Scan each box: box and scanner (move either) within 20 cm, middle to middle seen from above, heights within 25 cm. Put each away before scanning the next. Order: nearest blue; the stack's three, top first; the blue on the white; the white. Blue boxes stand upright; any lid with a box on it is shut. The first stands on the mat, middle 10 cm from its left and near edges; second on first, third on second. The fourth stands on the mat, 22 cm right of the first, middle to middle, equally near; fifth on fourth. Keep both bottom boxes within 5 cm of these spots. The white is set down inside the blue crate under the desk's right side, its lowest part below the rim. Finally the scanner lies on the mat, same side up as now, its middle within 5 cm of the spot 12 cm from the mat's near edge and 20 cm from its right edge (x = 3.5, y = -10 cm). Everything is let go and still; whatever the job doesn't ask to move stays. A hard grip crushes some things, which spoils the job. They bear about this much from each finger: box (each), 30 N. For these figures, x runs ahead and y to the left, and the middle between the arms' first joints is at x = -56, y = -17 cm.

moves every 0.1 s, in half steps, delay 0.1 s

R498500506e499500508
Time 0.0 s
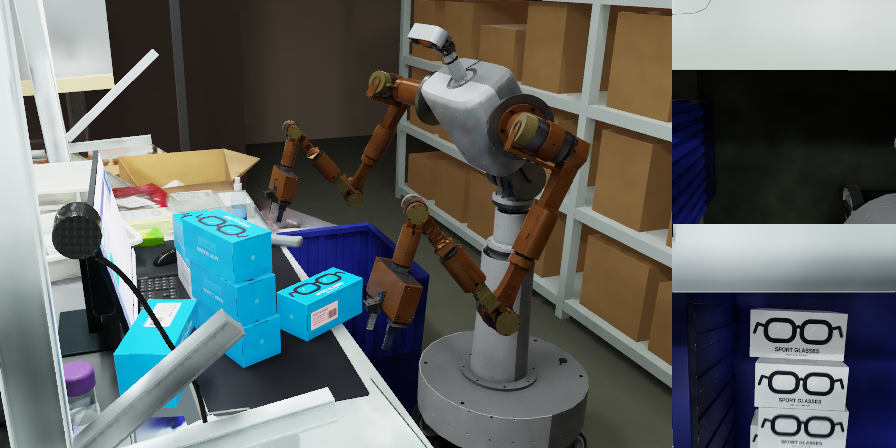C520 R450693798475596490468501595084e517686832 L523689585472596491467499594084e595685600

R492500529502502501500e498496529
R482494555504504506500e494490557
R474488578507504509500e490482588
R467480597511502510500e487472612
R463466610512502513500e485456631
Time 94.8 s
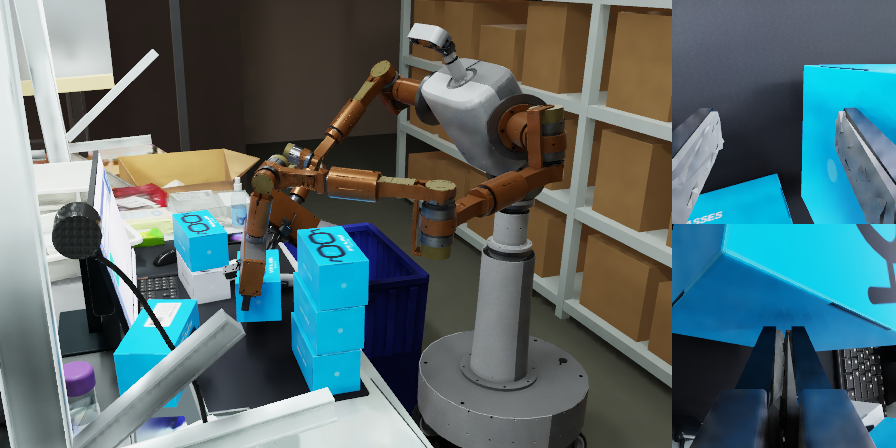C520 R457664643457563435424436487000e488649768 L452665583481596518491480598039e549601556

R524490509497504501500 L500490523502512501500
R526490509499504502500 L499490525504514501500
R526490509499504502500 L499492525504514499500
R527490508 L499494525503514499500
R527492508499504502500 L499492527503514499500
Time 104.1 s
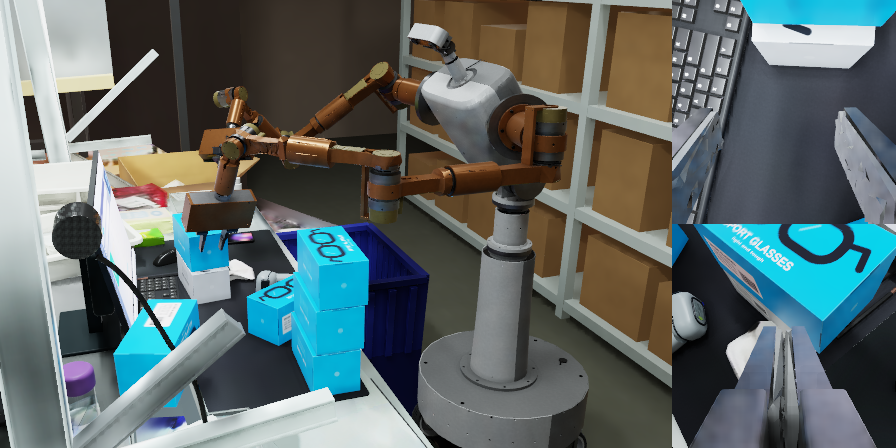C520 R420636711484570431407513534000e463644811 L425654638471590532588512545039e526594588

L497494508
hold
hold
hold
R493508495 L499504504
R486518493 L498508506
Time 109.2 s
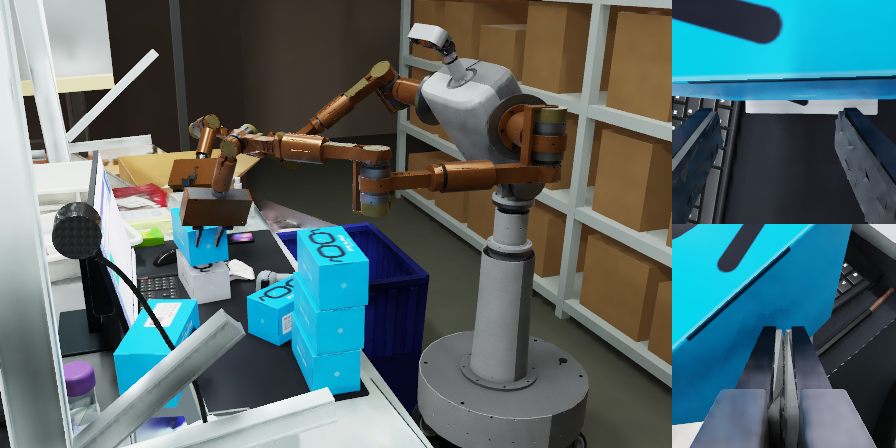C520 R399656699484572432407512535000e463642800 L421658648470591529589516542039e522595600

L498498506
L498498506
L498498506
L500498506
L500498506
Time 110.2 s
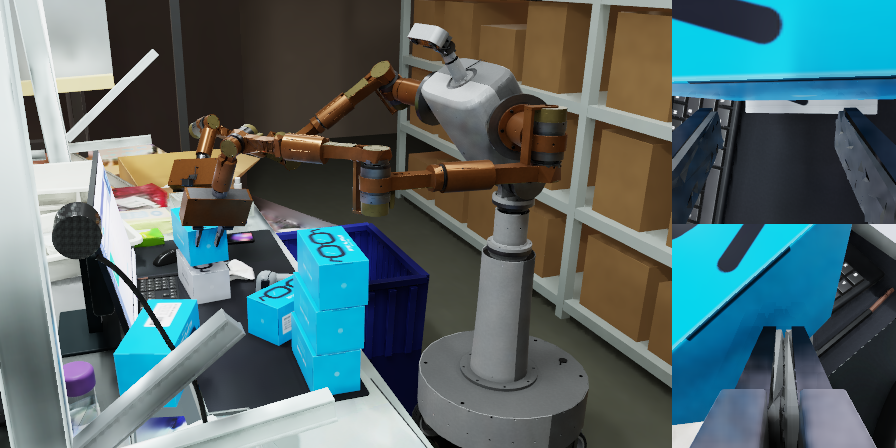C520 R399656699484572432407512535000e463642800 L421658648470591529589516542039e522595599

L497498508
L498498506
L500498506
L500498506
L498498506
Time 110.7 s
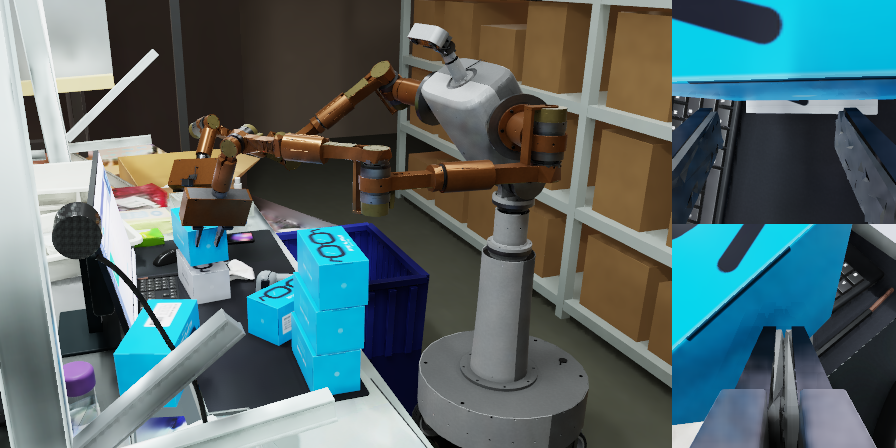C520 R399656699484572432407512535000e463642800 L421658648470591529589516542039e522595600

L498498506
L498498506
R503498497 L500498506
R513498494 L504496499502502501500
R523498489500504500500 L507496492502506501500
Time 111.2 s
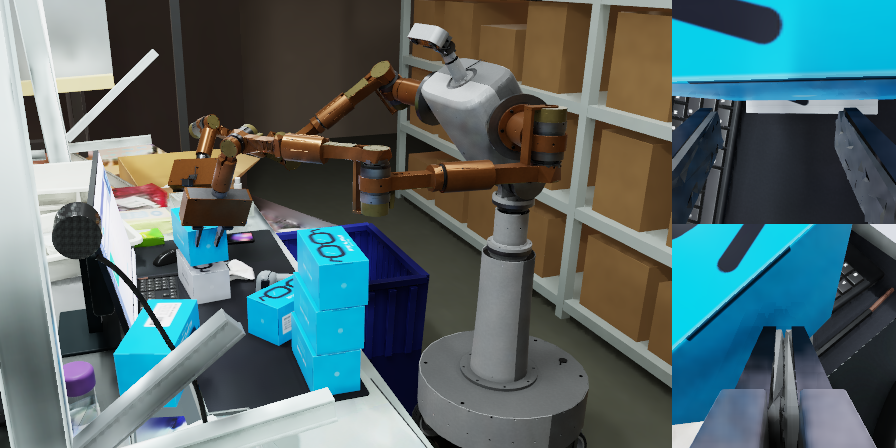C520 R400655699484572432407512535000e464642800 L421658648470591529590516541039e522595599

R529498485 L508496488502510501500
R531498486498504499500 L510498489500510500500
R528498487498504499500 L510498489500508500500
R528498487500504500500 L510496489502508501500
R529498485499504502500 L510496489502508501500
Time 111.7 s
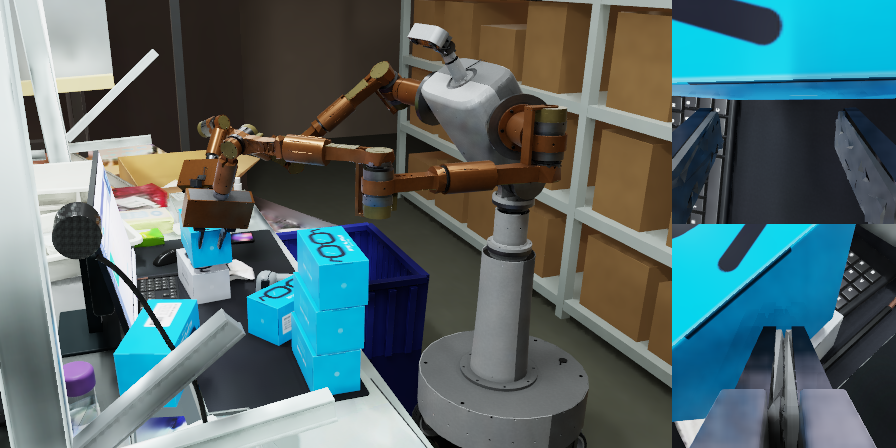C520 R406655696481572433409512539000e466645800 L423658643472591531592516534039e523595595

R523498489 L508498494500506500500
R521498488498502499500 L506498494500506500500
R524498487498504499500 L509496493502508501500
R529498485500506500500 L510496489502510501500
R529498485 L510498491500510500500
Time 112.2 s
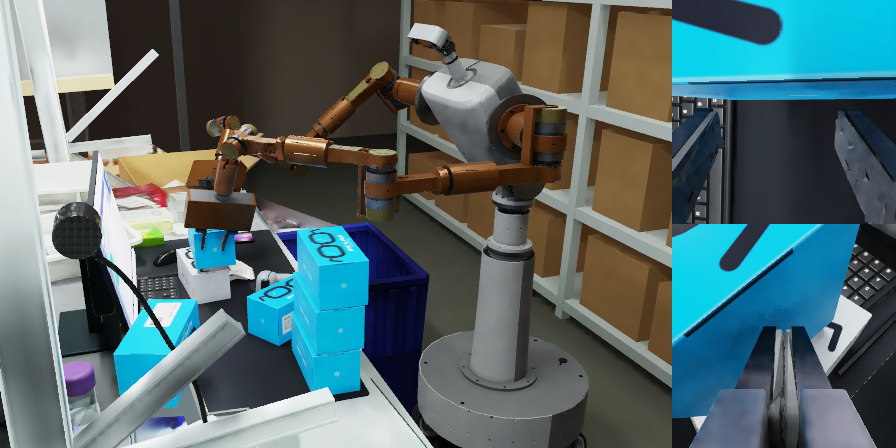C520 R412655693478572434410512542000e468648799 L426657640475591532595516528039e524595592

R528498482497504501500 L508498490500508500500
R527498484 L508498490503508499500
R529498485500504500500 L510498489503510499500
R527496484500504500500 L510498491500510500500
R519496488 L506496496
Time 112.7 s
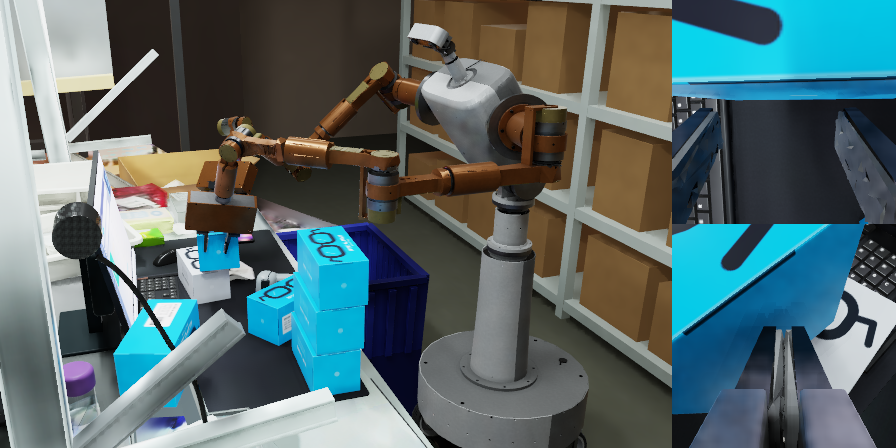C520 R419655690475572435412511546000e471651797 L428657635478591534597516520039e525595590

R517498487497504501500 L505496498502506501500
R522498485 L508498494502508501500
R528498482500504500500 L510498491500508500500
R527496484500504500500 L510498491500508500500
R528496482497504501500 L509496493502510501500
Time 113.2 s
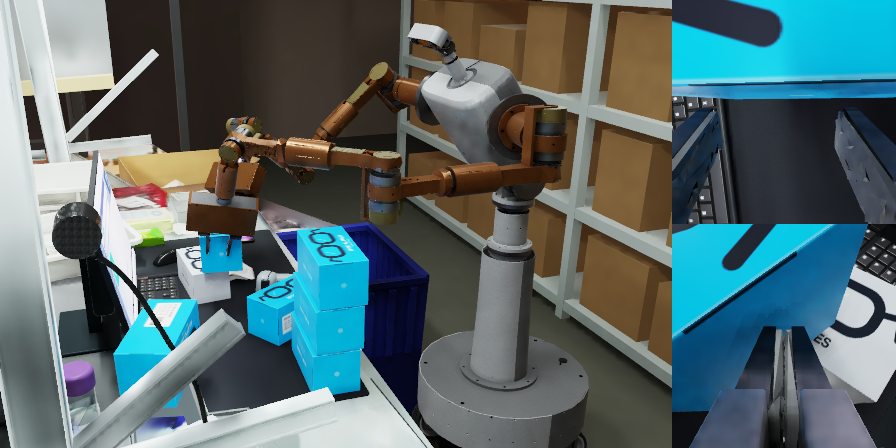C520 R424655687472571436414511549000e474653794 L430657632480592534598516514039e526595587

R528496482497504501500 L509496493502510501500
R528498482500504500500 L510498491501508498500
R525498483500504500500 L510498491501508498500
R525496483497504501500 L509496493502508501500
R526496482 L508496494502510501500
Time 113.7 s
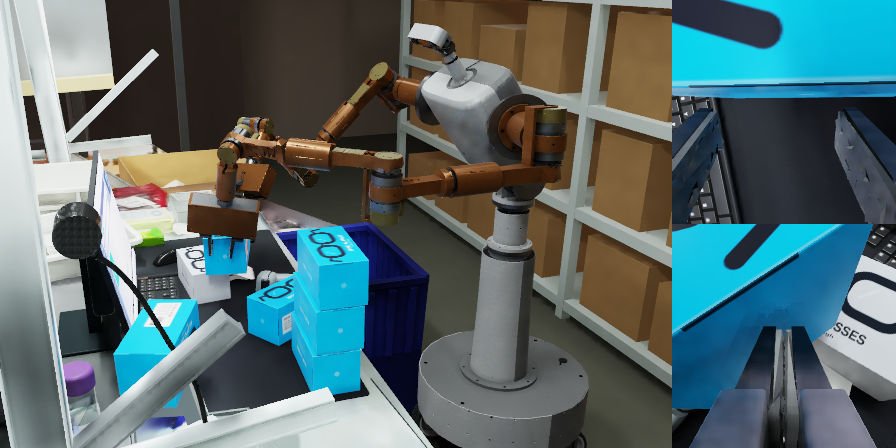C520 R431654683469571437416510553000e477654790 L433657628483592535599516506039e527595586

R526498482500504500500 L509496493500510500500
R526496482500506500500 L509498493500508500500
R526496482 L509498493502508501500
R526496482497504501500 L509498493502510501500
R526496482 L509496493502510501500
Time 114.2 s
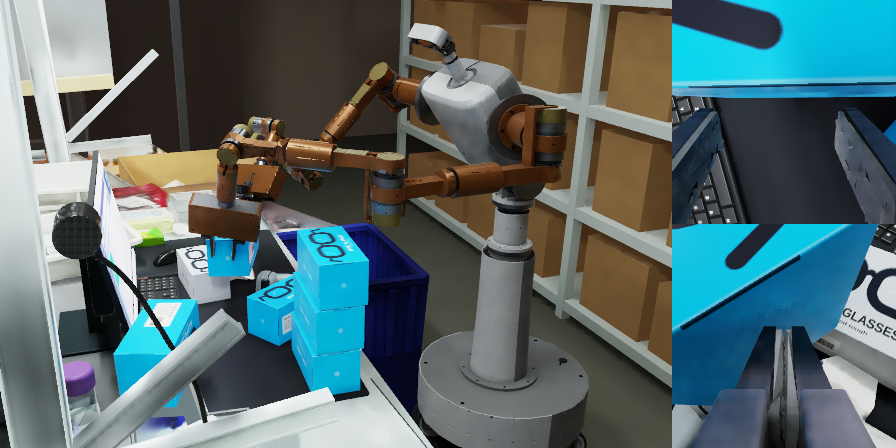C520 R437654679466571438418510556000e480656786 L435656624485592536599516498039e528595584

R526496482497504501500 L508496494500510500500
R517496487 L507498498
R517498487500502500500 L506498500503506499500
R521498484500504500500 L508498496503508499500
R524496481499504502500 L510498495502508501500
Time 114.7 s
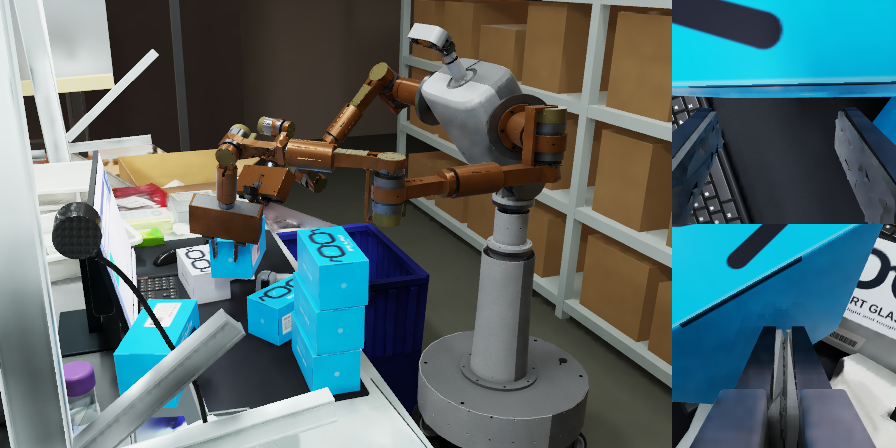C520 R443654676463571439420509559000e483657783 L437656621488592536598516492039e528595583

R524496481497504501500 L510498495502508501500
R525496479497504501500 L511498493500510500500
R526496480500504500500 L510498495500510500500
R526496482500504500500 L508496494503508499500
R524496481497504501500 L508496494503508499500
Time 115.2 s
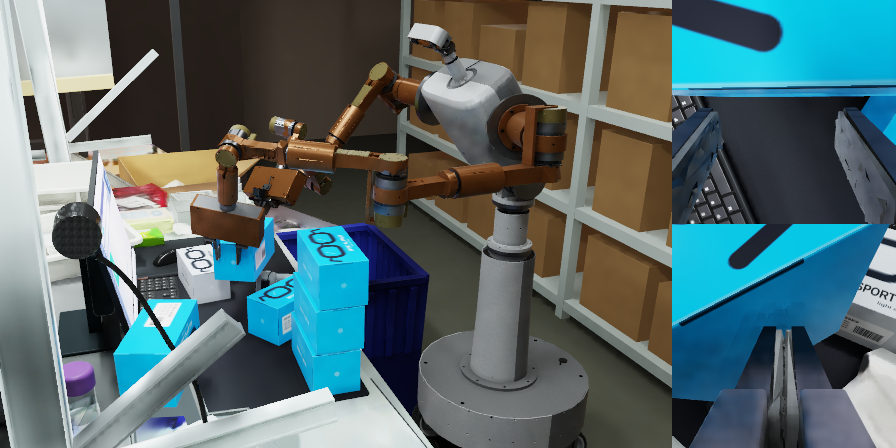C520 R449654672460571441422508562000e487657778 L439656617490593536597516484039e529595582

R524496481497504501500 L510498495500508500500
R524496481497504501500 L510498495500508500500
R525496479498504499500 L510496495502510501500
R525496479500504500500 L510498497502510501500
R525496479499504502500 L510498495503508499500
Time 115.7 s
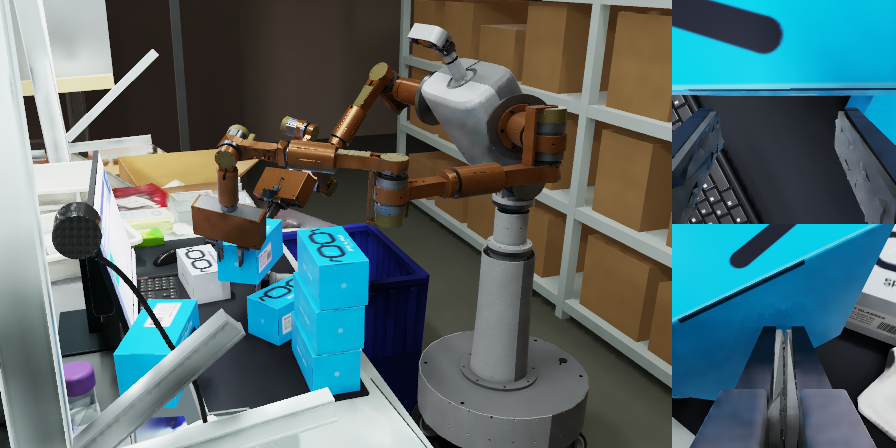C520 R455653667458570442425508565000e492657773 L441656614493593536596517476039e529594581

R523496478497504501500 L510498495501508498500
R522496480497504501500 L511498498501508498500
R521496482499504502500 L510496497502508501500
R522496480500504500500 L510496497502508501500
R523496478498504499500 L512498496503508499500
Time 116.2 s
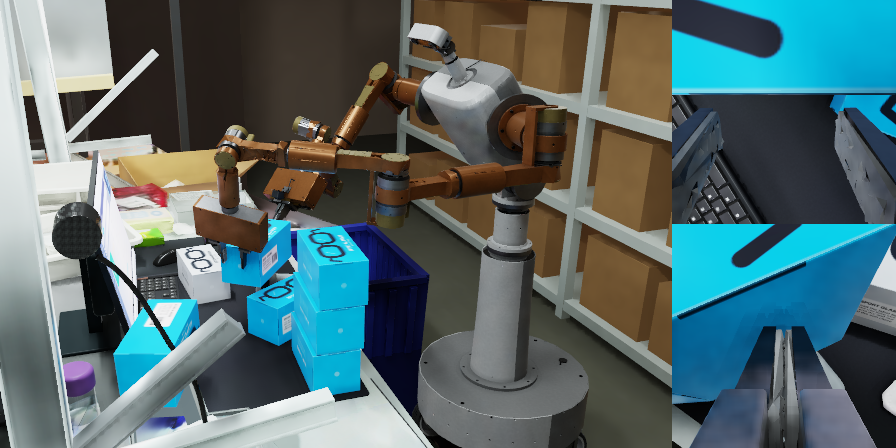C520 R461653663455569444427507568000e496656768 L443655611495593536594517470039e530594580

R523496478497504501500 L512498496501508498500
R523496478499504502500 L511498498500508500500
R522496480500504500500e498486487 L511498498502508501500
R525496479497504501500e494484487 L512498496503508499500
R520496480497504501500 L512498496501508498500
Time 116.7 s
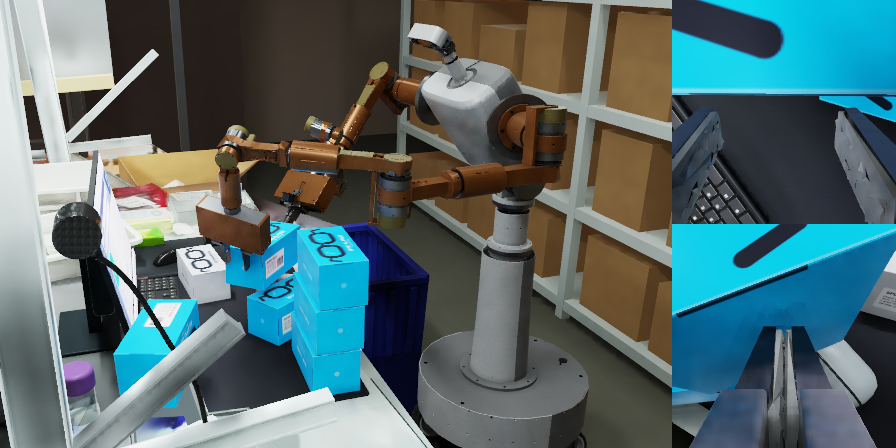C520 R469653658452569446430507571000e499654763 L446655608498593536591517461039e530594578

R520496480499504502500 L510498497501508498500
R516496485 L508498501
R516496485498504499500 L510498501503506499500
R518498481e491480488 L511498498503506499500
R523496478499504502500e488476487 L512498496503508499500
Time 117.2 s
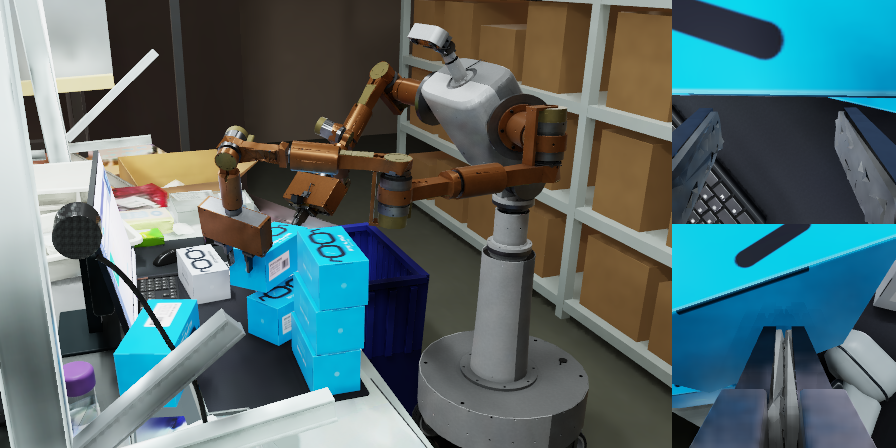C520 R474653654451569447432507573000e501652759 L448655605500594535588516456039e531594578

R518494479 L512498496501506498500
R520496480499504502500 L511498498501508498500
R520496480498506499500 L511500498503508499500
R521496478e497478484 L513498498502508501500
R521498478497504501500e490474486 L514498497501506498500
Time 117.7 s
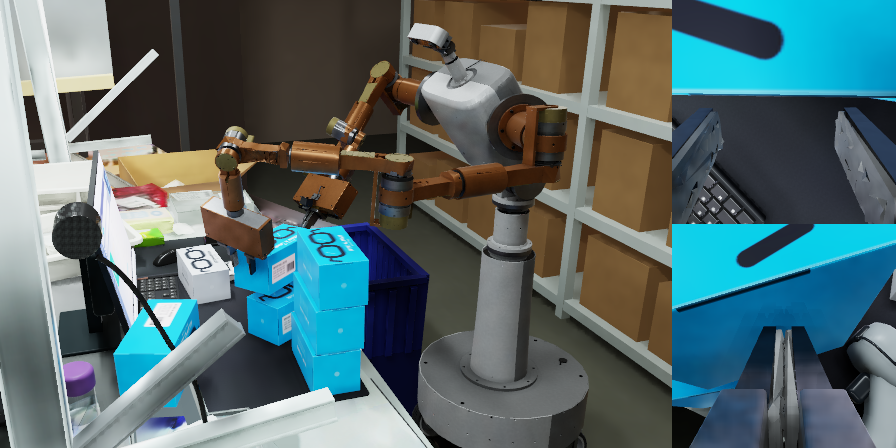C520 R480653649449570450435507576000e503648754 L450655603502594535584517448039e531594577

R518496479499504504500 L514500497501506498500
R518496479499504502500 L514500497503506499500
R520498480500504500500 L514500497503506499500
R520498480499504502500e498472482 L514500497501506498500
R519498477497504501500e491468484 L514500497501506498500
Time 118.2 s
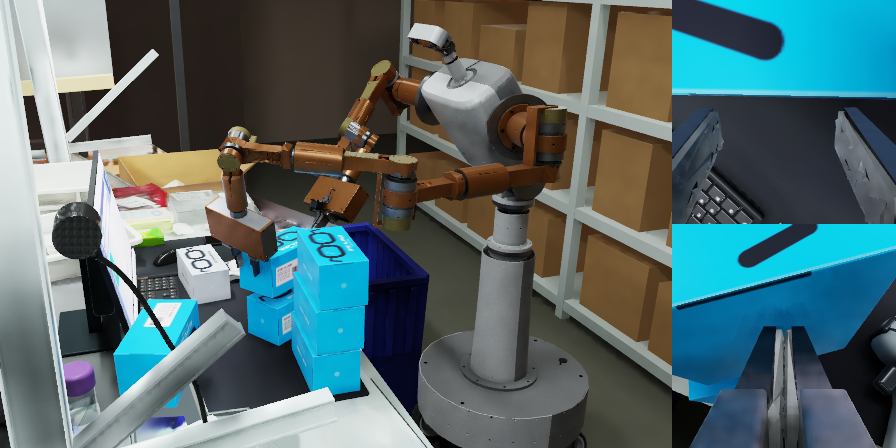C520 R486653644446569452437506578000e505644750 L453655600504594534581517443039e533594574

R516494478499504502500 L514500497501506498500
R518496479 L514500497501506498500
R518496481497504501500 L511500498501504498500
R508506490e489482494 L508508503
R501514496e478484503 L504514506
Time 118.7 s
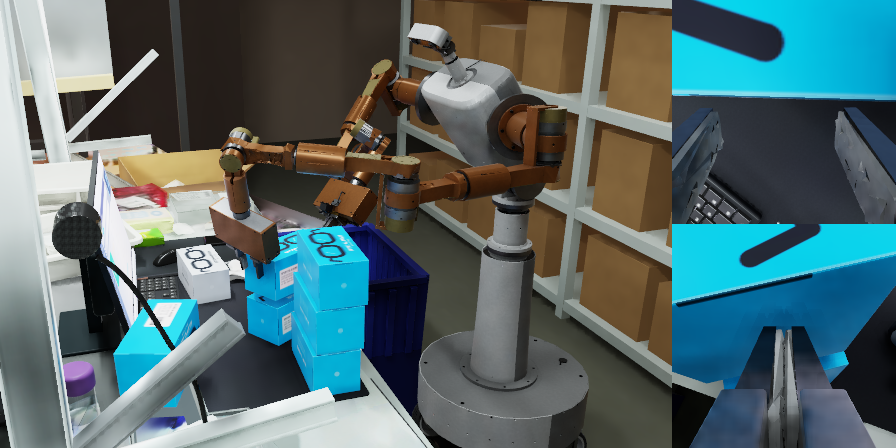C520 R491654640444569453440506580000e506639746 L455655598506594533577517438039e534594573

R494512498 L502516505
R497512497 L504514506
R497510497 L504514508
R497510497e484488503 L504512508
R503504503e479486505 L498506499
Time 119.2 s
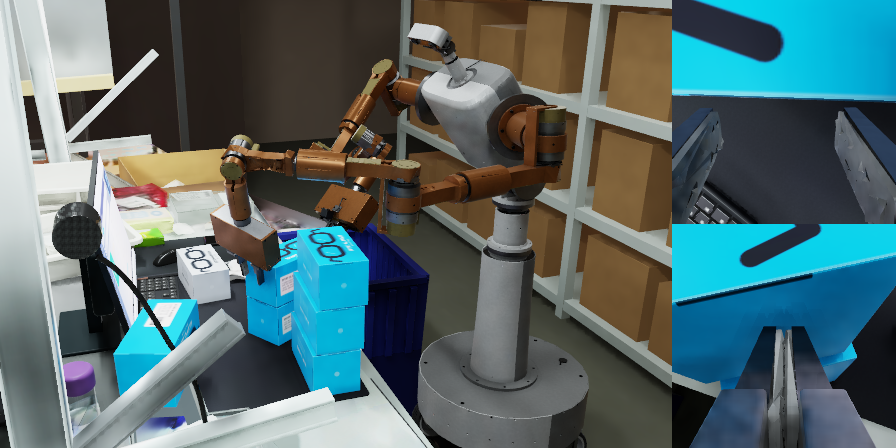C520 R491657640444569453440506580000e503638747 L455659598506594533577517438039e534596573

R509498512 L492502493
R512490515 L490500492
R514484515 L490500492
R513486511 L491500490
R503490510e478480503 L498486495
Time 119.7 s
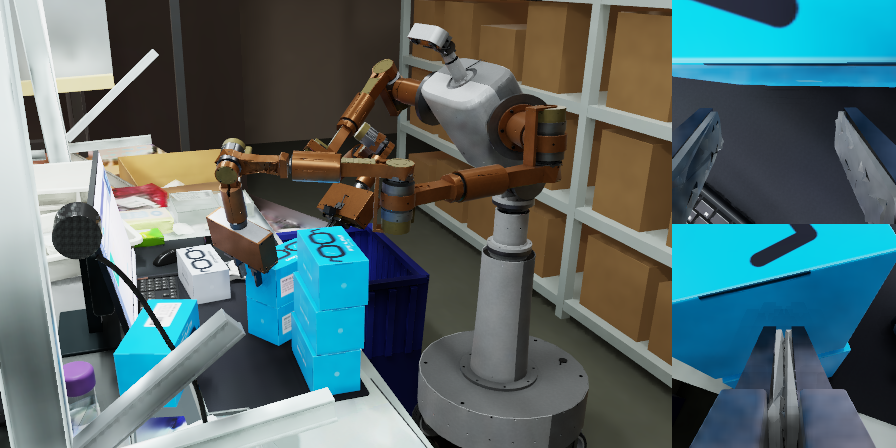C520 R492655642444567452440506580000e500636748 L454660598508593535577517439039e532596577

R494492511e470478506 L503476499
R487488512 L503470499
R488490510 L501470498
R490490511 L501470498
R490490511 L503472499
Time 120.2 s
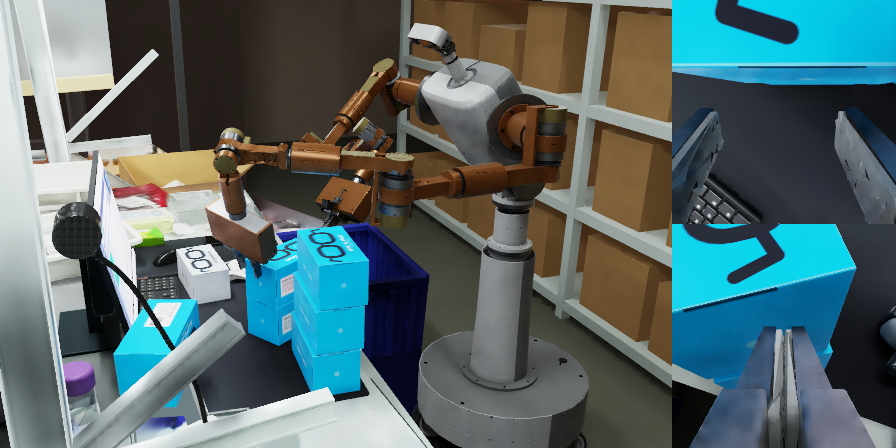C520 R491653645443567452440507580000e495633749 L454654597508593535577517438039e531593577

R493494508e481486506 L503480499
R492494510e478484507 L503480499
R490492511 L503474499
R490492511 L503470499
R490490511 L503470499
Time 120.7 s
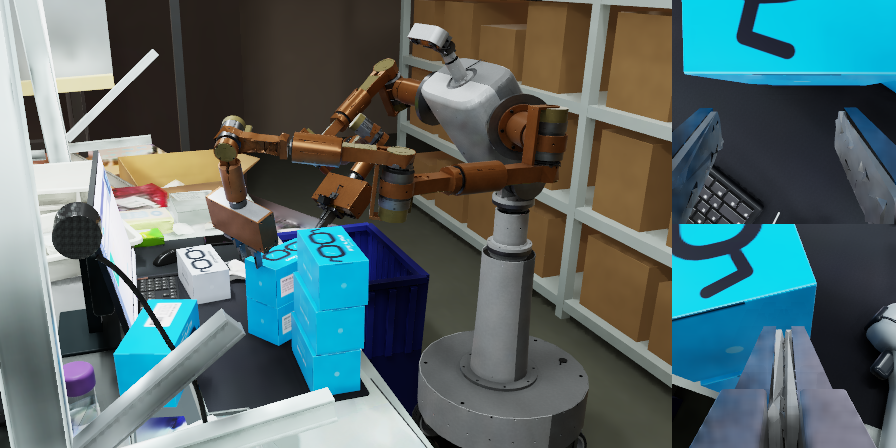C520 R488651647443567452440507580000e491631751 L455647597508593535577516439039e531590576

R490490511 L503472497
R490492511 L503472499
R493494508e483484507 L501480498
R494494506e483482505 L501480498
R491492507 L503480499
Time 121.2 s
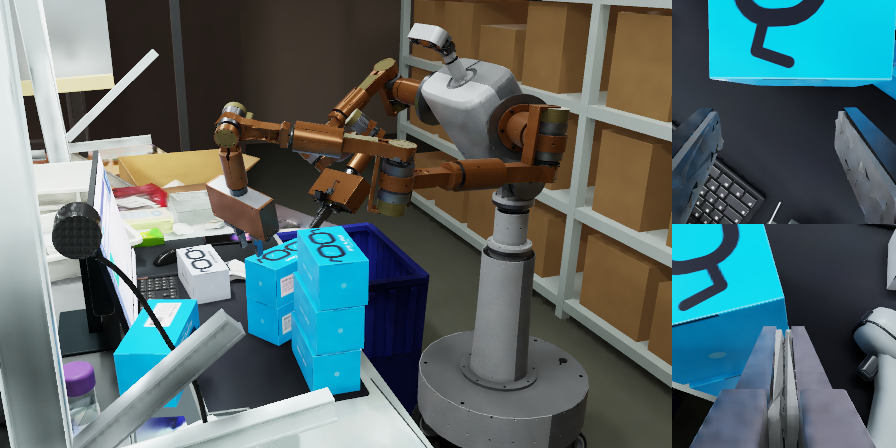C520 R486648650444567452440507580000e488630753 L456641596508593535577516439039e532586576

R493494508 L502480501
R493494508 L502482501
R494494506 L503484499
R494496504 L501484498
R496496505 L501486498
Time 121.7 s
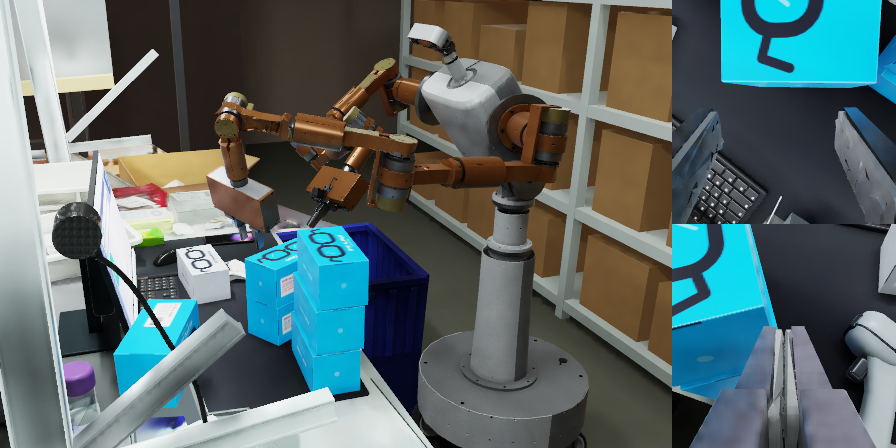C520 R485648652443567452441506580000e486628754 L456636596508593535577516439039e532584576

R496496505 L500488500
R496496505e488488504 L502490501
R496496505e488486504 L502490501
R495496502 L500490500
R497498503 L500492500
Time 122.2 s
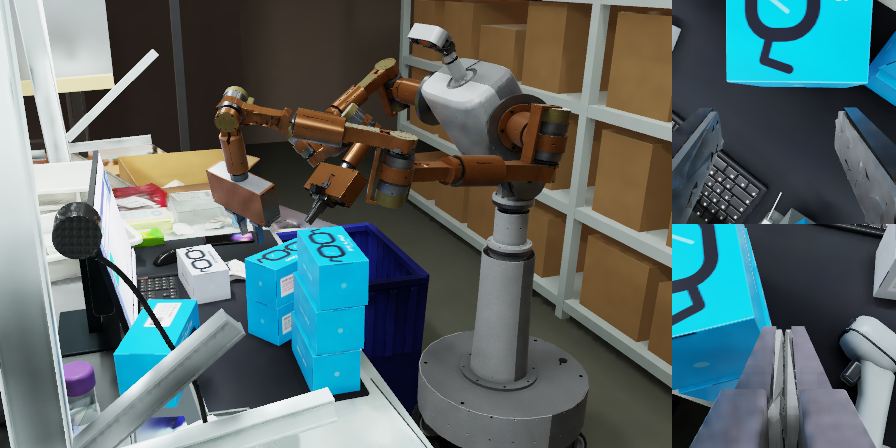C520 R483646653443567452440507580000e484626755 L456633596508593535577516439039e532582576

R499498504 L501494498
R497498501 L500494500
R497498501 L500494500
R499490502 L502486501
R500480500 L502478501
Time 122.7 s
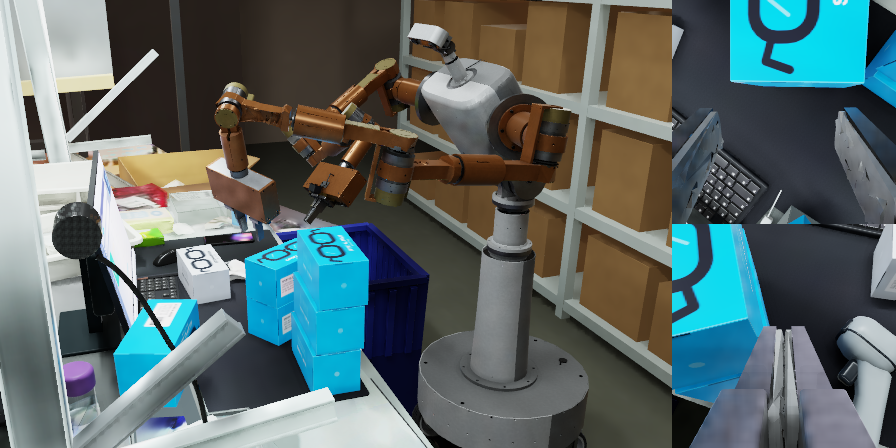C520 R483645654443567453441506580000e483626755 L457631595508593535577516439039e532581577

R500486500 L500486500
R500494500 L500496500
hold
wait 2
R494508500503496499500e494500506
R473528505507490498500e477504524
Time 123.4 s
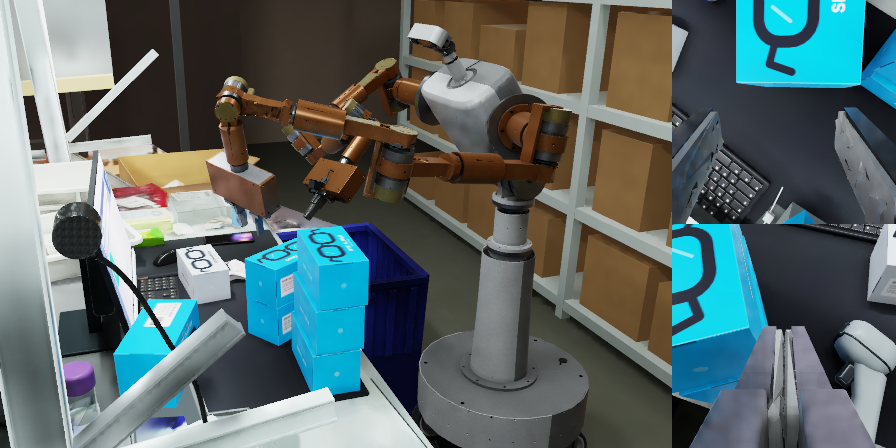C520 R483643654444567452440506580000e482625756 L457629595508593535577517439039e532580577

R446552515511482498500e456508550
R420576529517474495500e439510576
R403590544518470492500e428508600
R390592558512468490500e425506620
R381584572507470487500e425502637
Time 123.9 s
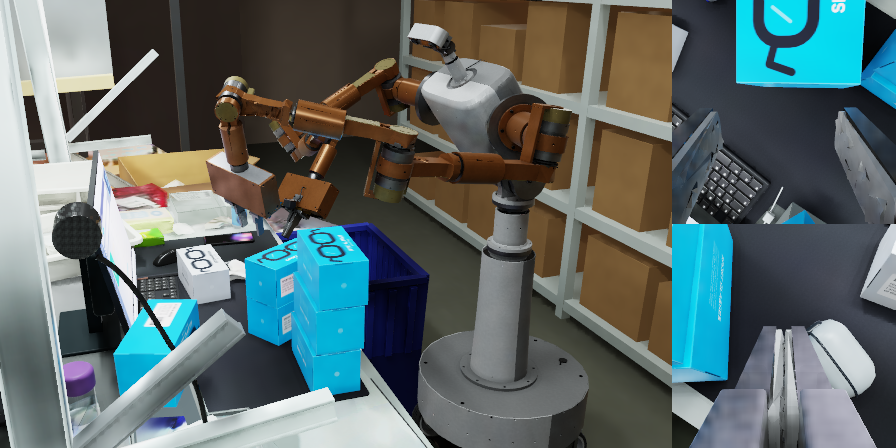C520 R466659660459575449423501564000e469626774 L457629595508593535577517439039e532580577

R373570588500474489500e433494646
R367550597493478491500e443488654
R364530606489486494500e457482650
R366508607484494498500e468476642
R374494601482498502500e479474629
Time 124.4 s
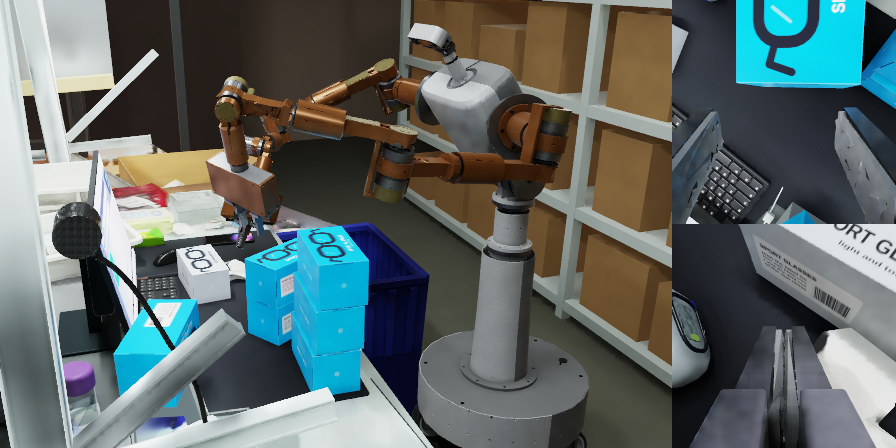C520 R433673683476575438411509545000e454624810 L457629595508593535577517439039e532580577

R391486590485502505500e490474605
R415484571488504504500e496478577
R448488545492502504500e498488546
R481496519e500496519
R497500503
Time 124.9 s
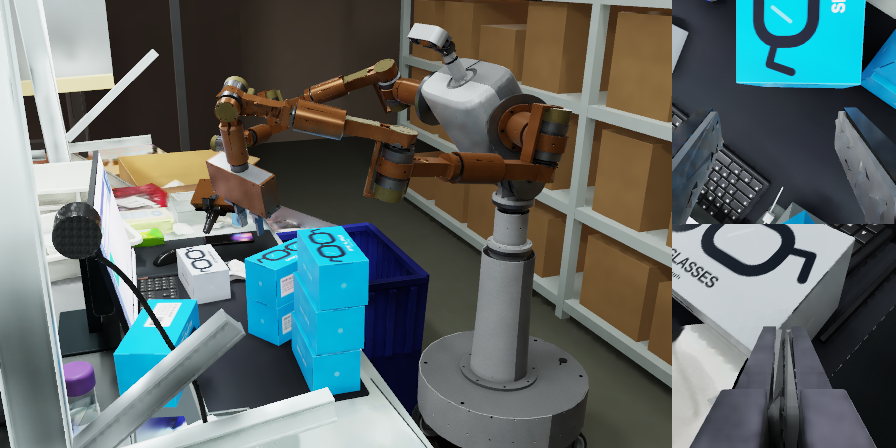C520 R410670702473567431411510545000e452619832 L457629595508593535577517439039e531580577

hold
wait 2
L494504504500498500500e496502505
L482516515500490500500e494508511
L468534531500480500500e490516516
L454550545503470499500e486524521
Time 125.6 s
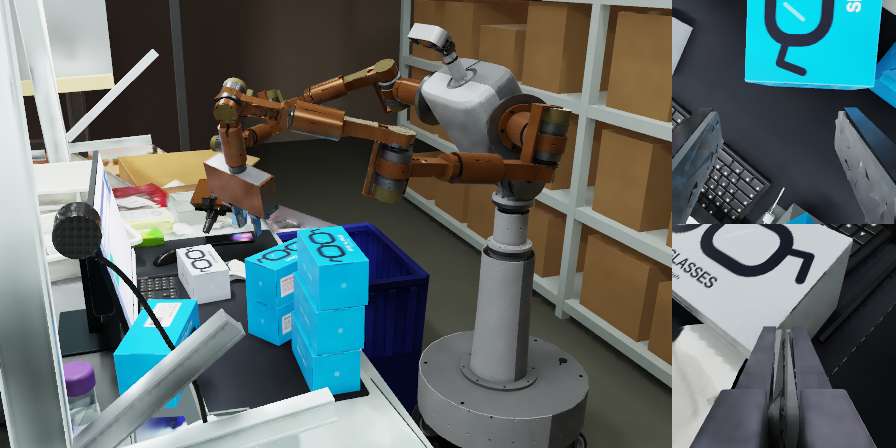C520 R410670702473567431411511545000e452619833 L454631598506593535581517443039e531581579

L445562559503462499500e484530528
L440572568503456497500e483536530
L437578575507454498500e483538536
L435582581510450497500e483542536
L439582582510448495500e483544541
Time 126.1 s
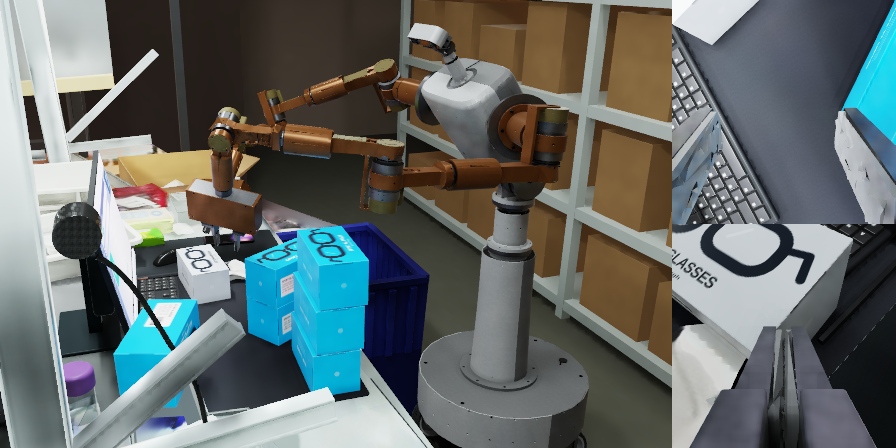C520 R410670702473567431411511545000e452619833 L438648615492591540597517480039e527589586

L444582586512450496500e485546541
L449576582515452495500e488544538
L456570576515456495500e490540539
L464560566515462495500e493536531
L474550554512468496500e496532524
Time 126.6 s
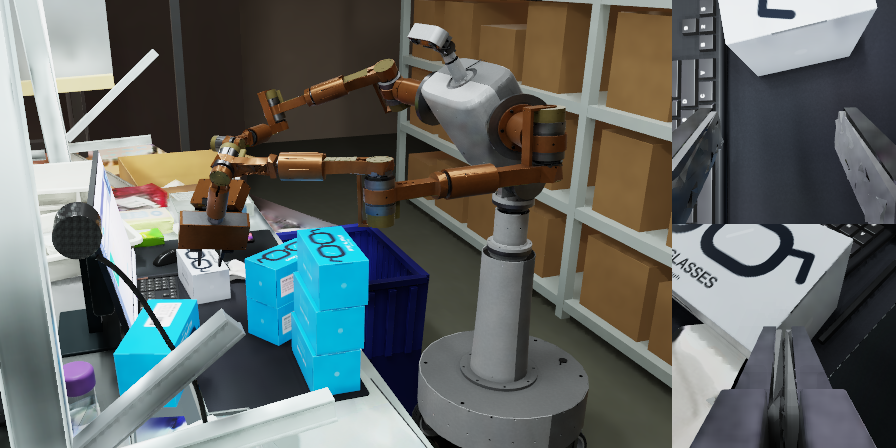C520 R410670702473567431411511545000e452619833 L423667636477587544596511527039e523600596

L481536542510476497500e498524516
L491522524505488498500e498514512
L497508508e501506504
hold
hold
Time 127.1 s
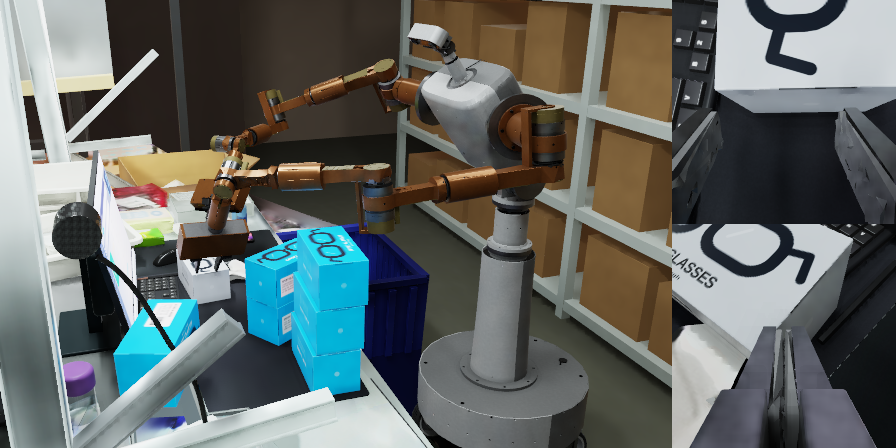C520 R410670702473567431411511545000e452619833 L420673643473585546591507541039e523605600

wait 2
R492508497 L501512503
R487518495 L505524504
R485522495 L508530503
R483522494 L506530502
R483522494 L506528502
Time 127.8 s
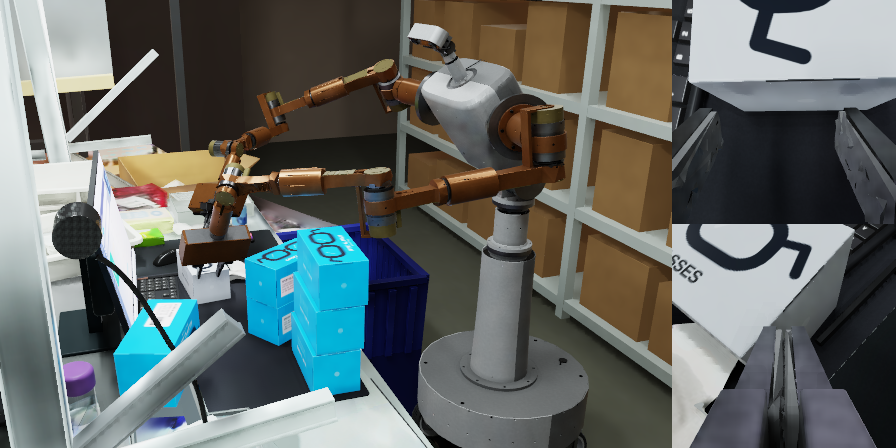C520 R408674701473567431411510544000e452621831 L421678644473585546591507541039e523607599

R485522495 L508528503
R485522495 L506528502
R483522494 L506528502
R489514496 L505520504
R491512495 L504520501
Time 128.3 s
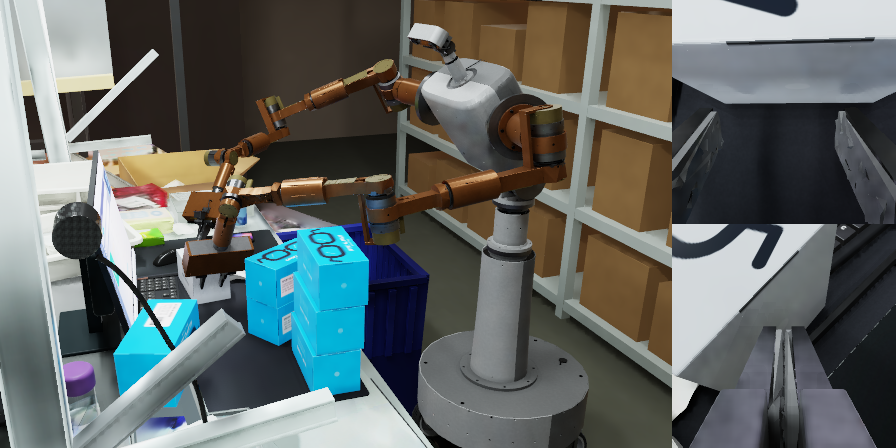C520 R404680699473568431411510545000e453624827 L422685644473585546591507542039e524611599

R487516495 L506522502
R490520488 L502514507
R492520482 L496504511
R495514483 L496500511
R500506489 L497500509
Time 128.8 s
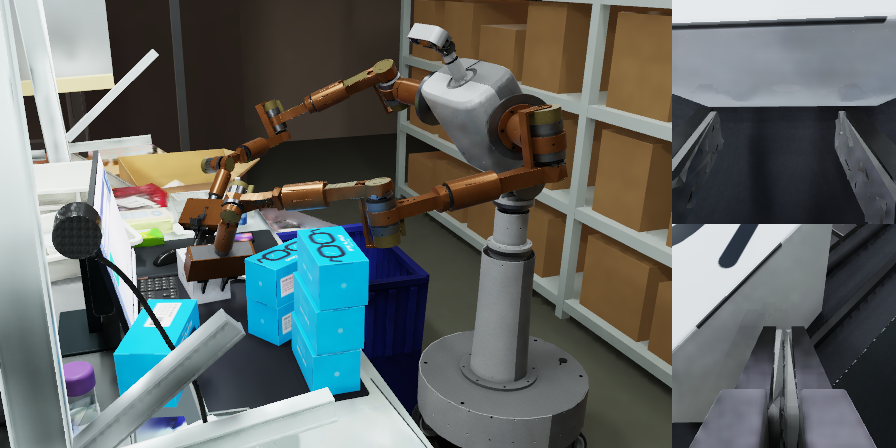C520 R401684696473567431411510544000e454626823 L423688646473585546591507542039e524613600

R503500491 L496500511
R505500491 L495500509
R505500491 L497500508
R503500492 L497500509
R503500492 L497498509
